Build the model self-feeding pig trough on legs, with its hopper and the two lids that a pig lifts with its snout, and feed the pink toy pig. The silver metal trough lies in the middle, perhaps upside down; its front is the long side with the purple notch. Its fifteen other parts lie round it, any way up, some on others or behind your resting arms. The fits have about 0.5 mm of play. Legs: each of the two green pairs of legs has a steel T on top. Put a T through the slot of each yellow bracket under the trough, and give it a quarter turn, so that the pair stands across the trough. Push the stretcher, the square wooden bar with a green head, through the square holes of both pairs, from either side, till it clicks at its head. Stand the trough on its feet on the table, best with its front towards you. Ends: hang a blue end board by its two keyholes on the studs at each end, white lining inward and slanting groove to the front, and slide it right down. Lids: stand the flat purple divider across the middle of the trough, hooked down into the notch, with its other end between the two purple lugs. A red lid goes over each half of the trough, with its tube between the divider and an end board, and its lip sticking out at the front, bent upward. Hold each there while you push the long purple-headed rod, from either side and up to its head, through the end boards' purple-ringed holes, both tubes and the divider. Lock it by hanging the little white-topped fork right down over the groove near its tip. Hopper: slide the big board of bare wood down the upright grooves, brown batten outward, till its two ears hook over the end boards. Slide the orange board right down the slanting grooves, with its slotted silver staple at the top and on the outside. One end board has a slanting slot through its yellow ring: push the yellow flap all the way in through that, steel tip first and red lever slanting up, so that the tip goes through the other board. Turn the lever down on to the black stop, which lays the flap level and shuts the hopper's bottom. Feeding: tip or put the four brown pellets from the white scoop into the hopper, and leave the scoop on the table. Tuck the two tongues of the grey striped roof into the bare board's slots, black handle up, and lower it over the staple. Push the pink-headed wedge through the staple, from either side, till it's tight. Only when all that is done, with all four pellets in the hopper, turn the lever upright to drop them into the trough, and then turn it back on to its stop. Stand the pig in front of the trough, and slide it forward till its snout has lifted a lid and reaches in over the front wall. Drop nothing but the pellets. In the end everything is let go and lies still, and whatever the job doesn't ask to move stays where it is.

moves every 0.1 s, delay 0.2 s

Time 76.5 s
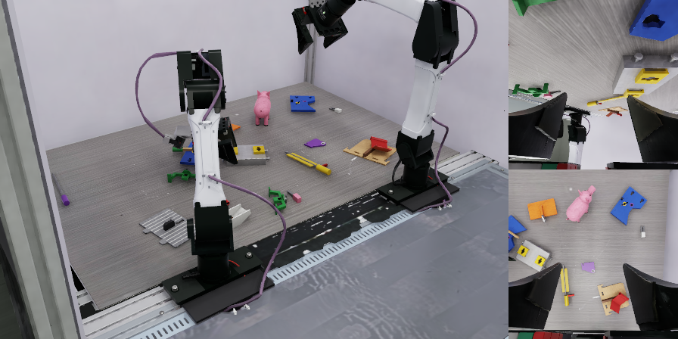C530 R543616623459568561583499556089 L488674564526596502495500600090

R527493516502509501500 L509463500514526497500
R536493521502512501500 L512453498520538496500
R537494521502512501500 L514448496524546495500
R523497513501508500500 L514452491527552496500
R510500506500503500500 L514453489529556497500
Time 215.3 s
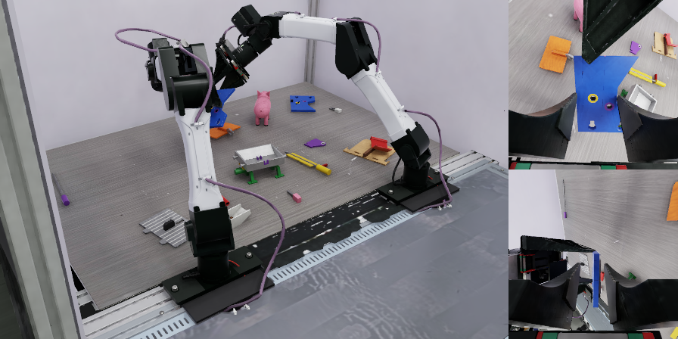C530 R474640604422560483551577538033 L473648592561542568579470447060

R499506500
R500504499
R501503499
R501502499
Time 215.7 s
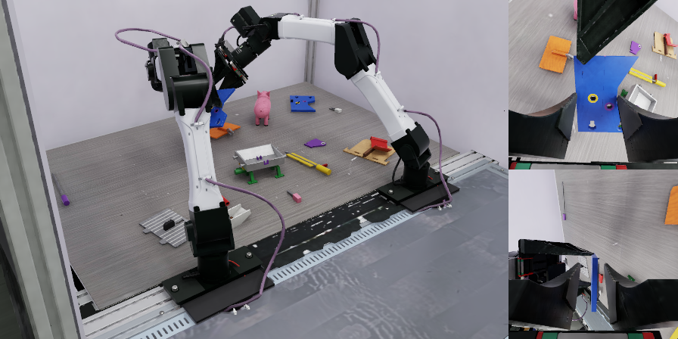C530 R473641605422560484552577538033 L473648592561542568579470447060

R501502499
R501502499
R501502499
R501502499
R501502499
R501502499
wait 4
R500499500499500499466
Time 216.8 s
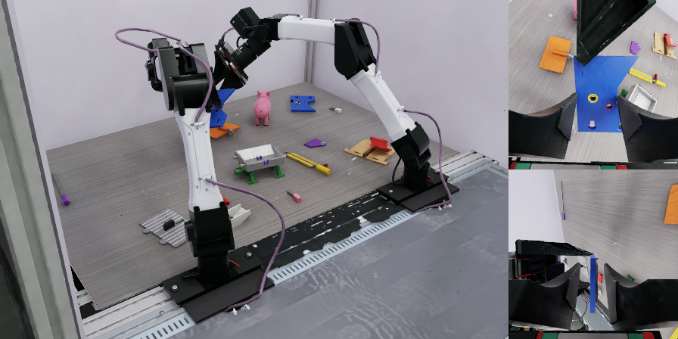C530 R473642605422561484552577538033 L473648592561542568579470447060

R500499500499500499466
R500499500499500499478
R501497500500500500493
R501497500500500500493
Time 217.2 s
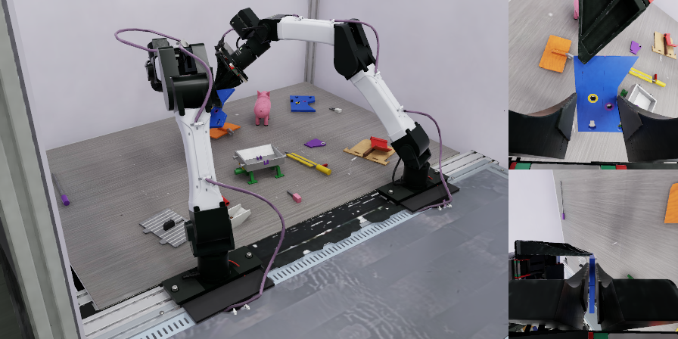C530 R473642604423561483553577537008 L473648592561542568580469448060

R501497501500500500493
R501497501
R501497501
R501497500
R501497500
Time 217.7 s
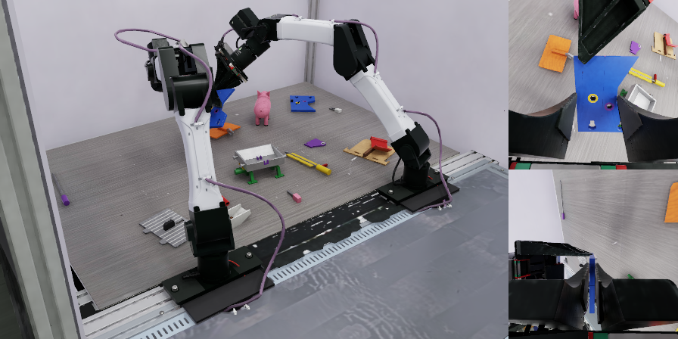C530 R473642604423561483553577537008 L473648592561542567579469448060

R501497500
R501497500
R501497500
R501498500
R501498500
R501498500
R501498500
R501498500
R501498500
R501498500
R501498500
hold
R500498500
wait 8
L500500500501500501514
L500500500501500501506
L500500500501500501505
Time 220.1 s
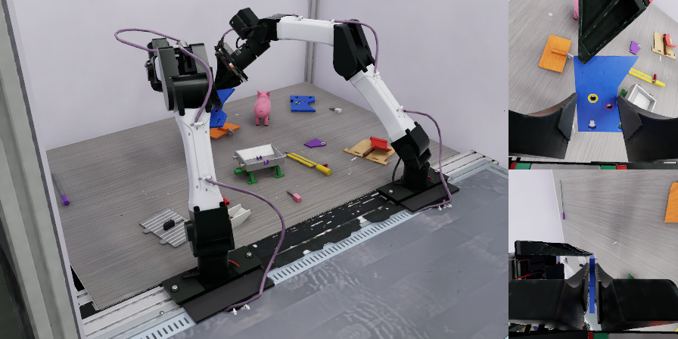C530 R473642604423561483553577536008 L473648592561542567579469448060

R499498500 L501502498
R499497500 L500503496497499499500
R499497500 L501503497497499499500
R499497500 L500503497497499499500
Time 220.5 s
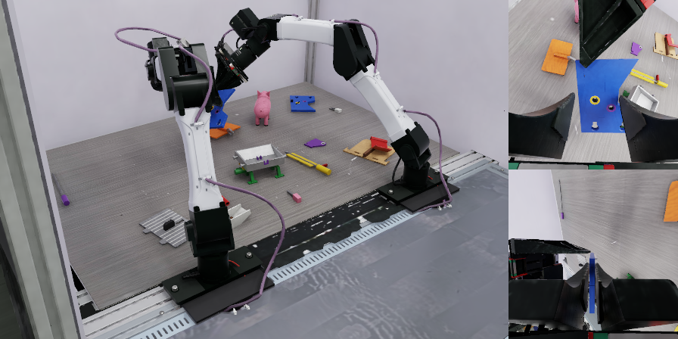C530 R474642604423562483553576537008 L473647593561541568579472446066

R499497501 L500504491496500499500
R499497501 L499506486494500498500
R499497500 L496503481494501498500
R499497500 L494500476494501498500
R499497500 L486489475497500499500
R499498501 L481477475500499499500
R499498500 L486480480
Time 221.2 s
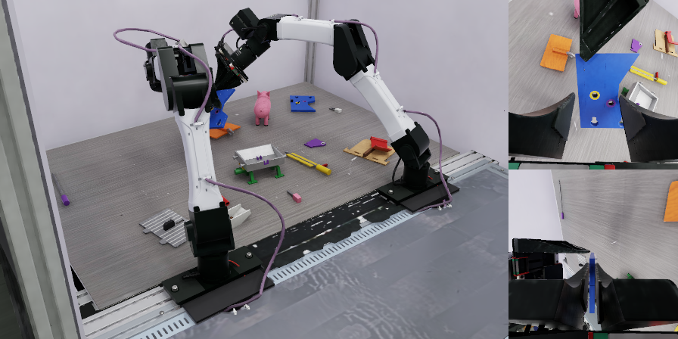C530 R474642604423562483553576537008 L471647590560543567580471447066

R499498500 L495486485
R499498500 L505494489498503497500
R499498500 L507499491497503497500
R514504487502505491493 L507499492497503497500
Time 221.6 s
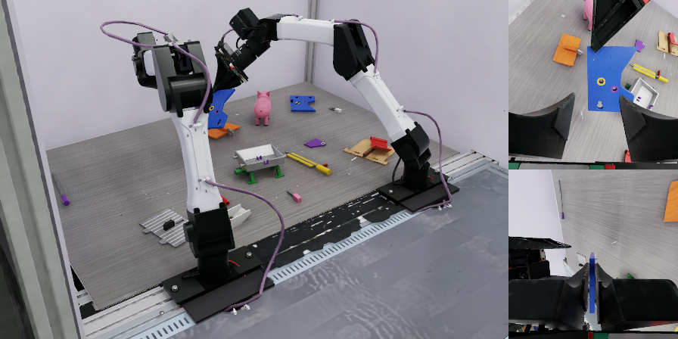C530 R474642604423562483553576537008 L464642587557542571582473450066

R529510474504509480493 L507498493498503497500
R531514464507512474493 L506497494499502497500
R524514458511512473493 L504496497
R517520462513511474493 L502496498
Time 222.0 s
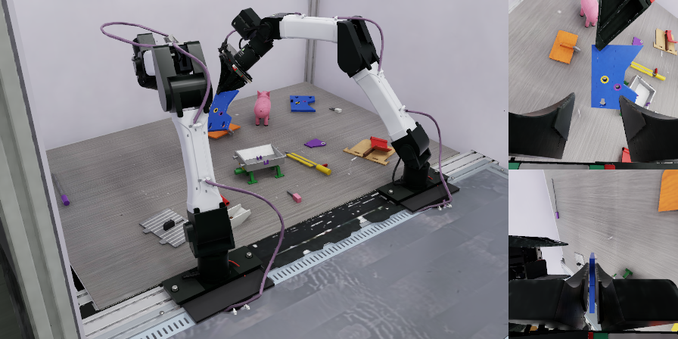C530 R479642599429570488562569536008 L466643586559543568581471449066

R517531470513512473493 L501497499
R519535480513513474493 L501497499
R522533486514513476493
R519520490517513480493
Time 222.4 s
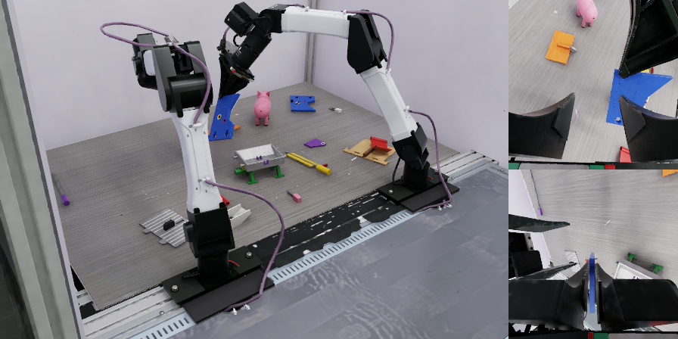C530 R480641585441581501574553540008 L466642585560542568580470448066

R515506491519512484493
R513501490520511486493 L500503500
R513500490520510487493 L500503500
R509505489519509489493 L494510495495497500500
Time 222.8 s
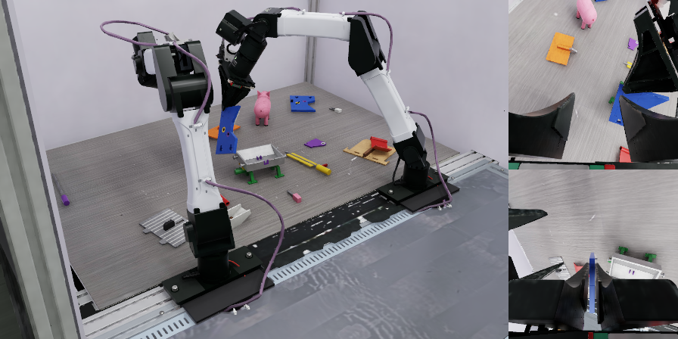C530 R482644579453587516583537541008 L466641585560542568580471448066

R505510488518507490493 L489517490491494501500
R504510496514506492493 L489517490491494501500
R504509503511506493493 L491515492492495501500
R506509511508506494493 L491510495495496501500
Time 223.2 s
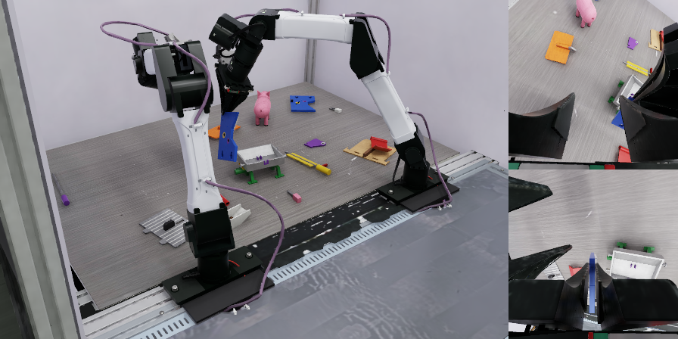C530 R482644571459587527586527543008 L466643584560543567580468449066

R506510513507506494493 L492507497497496501500
R507513512506505494493 L492507498497497502500
R506514511505504494493 L493507498497497502500
R505513510505504494493 L493505499498497502500
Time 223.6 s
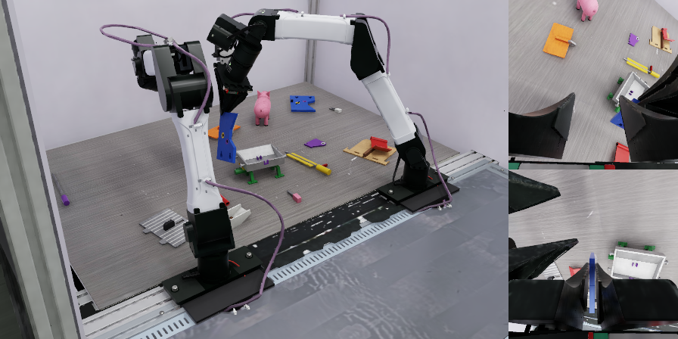C530 R482643571459586531587526542008 L466644583559545567581467451066

R504513508503503495493 L495503499
R503512505502502496493 L497502500
R501509502
R500504500
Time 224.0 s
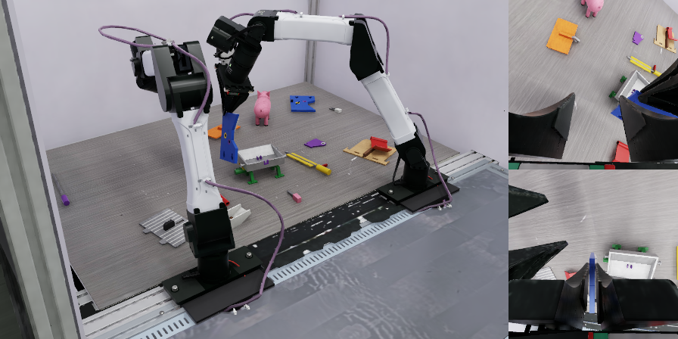C530 R483645573464586535589521540008 L464645583556547568583467454066

R500503499
R500503499
R500502499
R500502499
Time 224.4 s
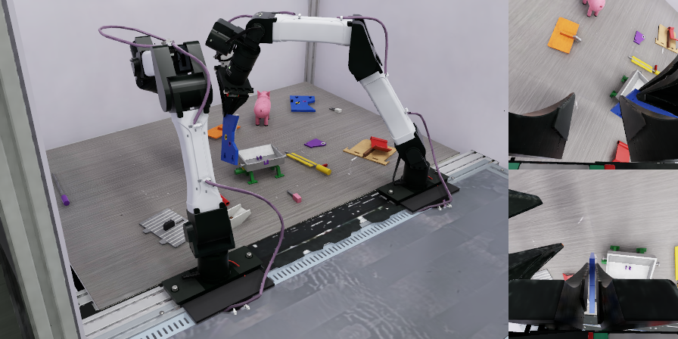C530 R483646574465586536589520540008 L464646583556547568583467454066

R500502499
R500502499
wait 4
R505499500508502496493 L494511490494495500500
R509496501516505493493 L488521481487490501500
R509493497521506493493 L482530470481484501500
R506488491523505494493 L478532464478479501500
R500482489523504497493 L482530460479473499500
R496479491523504499493 L487526459481469498500
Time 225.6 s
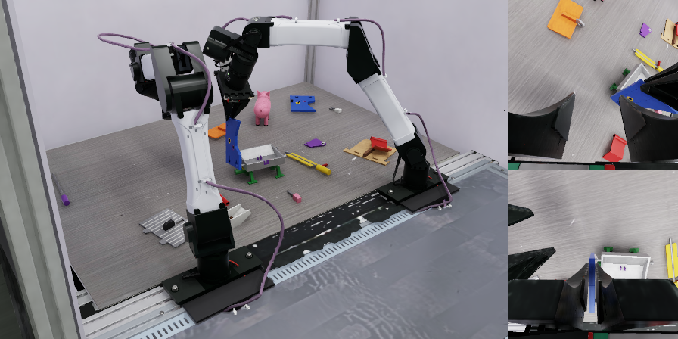C530 R485648571472583548591508540008 L461653575549557566587462468066

R489485494519503501493 L505519462486468494500
R485493495516502502493 L518511470491467492500
R496496503510502501493 L525506478497468489500
R508494510507502500493 L528502485501469486500
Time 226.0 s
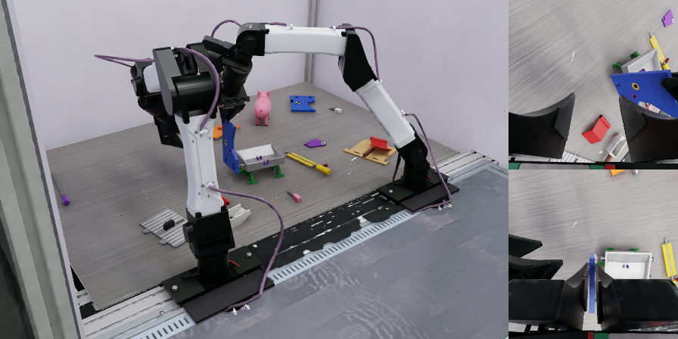C530 R481646566472575560591501541008 L462662557535569564588453503066

R510489512505502501493 L526499491505470483500
R508484510504502503493 L523497494507471482500
R502473508504501507493 L523494497509472480500
R500470508504501508493 L524490499510474478500
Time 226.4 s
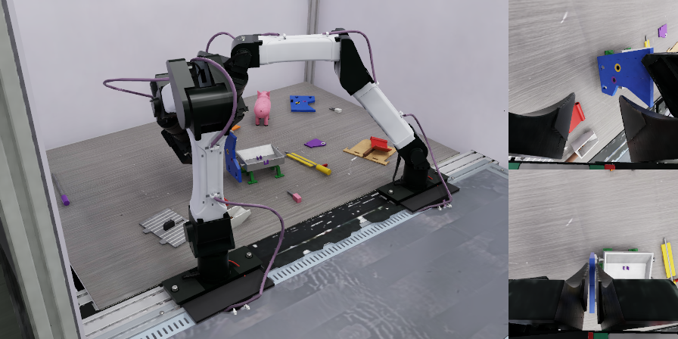C530 R483652565477575562591494541008 L473665546526566570576441527066

R501471508504501507493 L525487500512475475500
R501472508504501506493 L524485500513476472500
R501475508504501505493 L522484500512478471500
R501482507503501504493 L520482500512480470500
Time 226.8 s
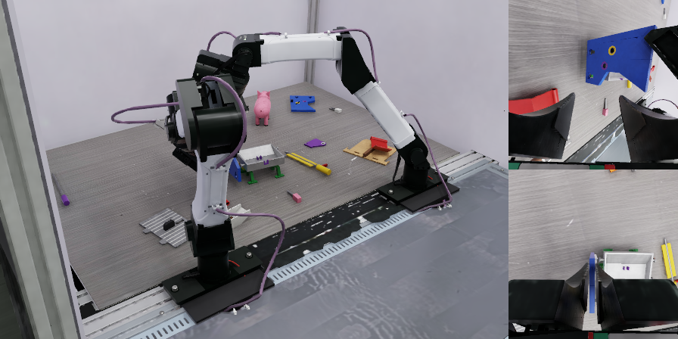C530 R482649566475574563591497540008 L483665540523557579553424539066

R500491505 L516481502510483472500
R499498502 L514482502509484473500
R499503500 L510483504507486474500
R499504498 L508485505505486475500
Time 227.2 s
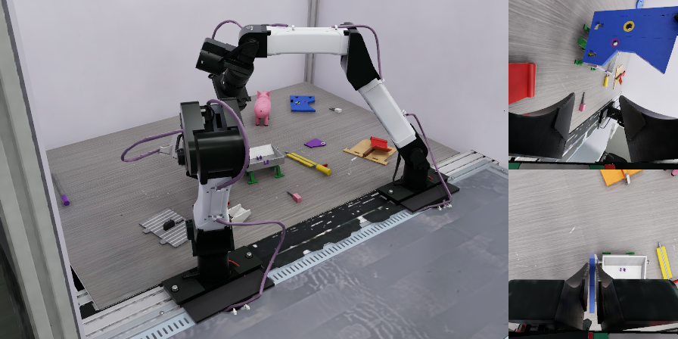C530 R483644568472571565592500539008 L490664536524545586523412540066

R499504499 L504490507500487476500
R499504498 L502495508497487477500
R499504498 L492496513494485479500
R499504499 L484498516492484481500
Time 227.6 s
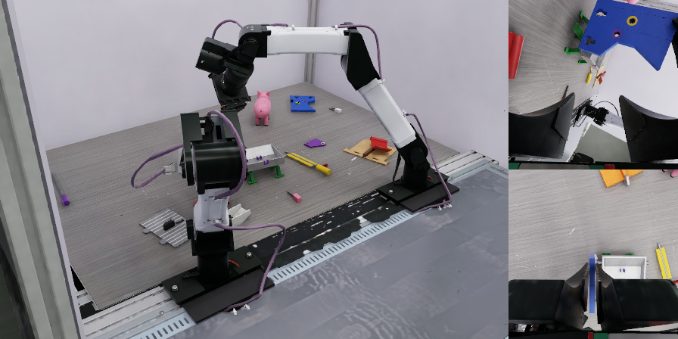C530 R483644568472571565592500539008 L494662535524541588497410543066

R499504499 L485498515494487488500
R500504499 L488495514497491493500
R499503499 L491491513500494498500
R500503499 L493491512502496500500
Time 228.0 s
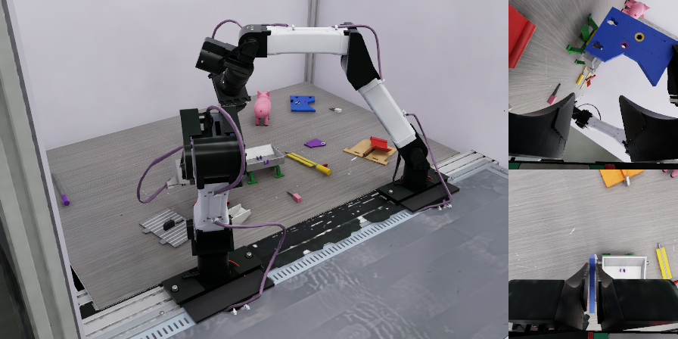C530 R483644568472571565592500539008 L492664536521545587478415549066

R500503499 L493492512502497501500
R500503499 L494492511502498501500
R500503499 L495492510
R500503499 L496492507503499501500
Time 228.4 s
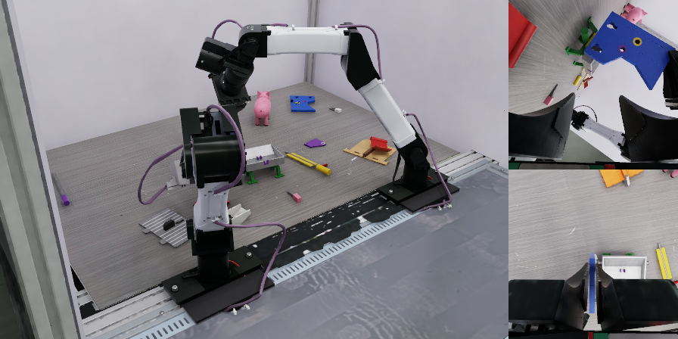C530 R483644568472571565592500539008 L492664537520545587476416549066

R500503499 L498495504
R500503499 L499497502
R500503499 L500498501
R500503499
